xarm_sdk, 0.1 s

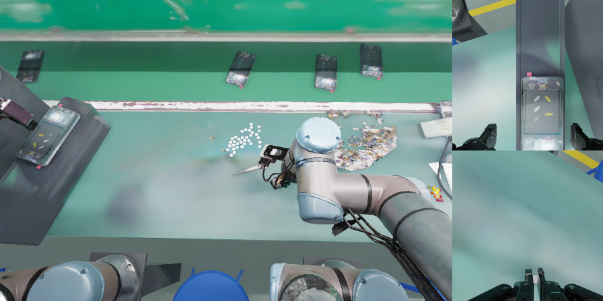R 289 -184 40, 0 0 -100, -51 86 0, 8. L 359 495 263, 0 0 -100, 31 95 0, 88. Camera 71 -16 754, 41 2 -91, 2 -100 -1
right.set_servo_cartesian([289.3, -183.5, 39.6, 180.0, 0.0, -149.6])
right.set_gripper_position(77)
left.set_servo_cartesian([358.8, 494.6, 263.3, 179.8, 0.1, 162.0])
left.set_gripper_position(850)

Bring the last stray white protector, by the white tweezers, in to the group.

right.set_servo_cartesian([296.6, -178.4, 51.0, 180.0, 0.1, -149.6])
right.set_gripper_position(2)
left.set_servo_cartesian([358.7, 494.6, 263.2, 179.8, 0.1, 162.0])
